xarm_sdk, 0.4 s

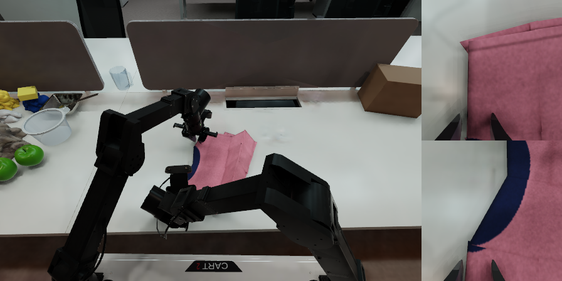R 267 95 17, 76 5 -65, 7 -100 0, 23. L 475 57 19, 19 -8 -98, -34 -94 2, 23. Camera -50 0 621, 66 1 -75, 1 -100 0
right.set_servo_cartesian([266.8, 95.4, 16.7, 179.6, -49.3, 4.6])
right.set_gripper_position(216)
left.set_servo_cartesian([475.5, 57.1, 19.1, 179.1, -11.8, -19.5])
left.set_gripper_position(216)

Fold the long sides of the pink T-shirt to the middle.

right.set_servo_cartesian([266.0, 96.5, 16.1, 180.0, -49.0, 4.5])
right.set_gripper_position(0)
left.set_servo_cartesian([474.6, 58.7, 17.7, 179.5, -11.2, -19.6])
left.set_gripper_position(0)
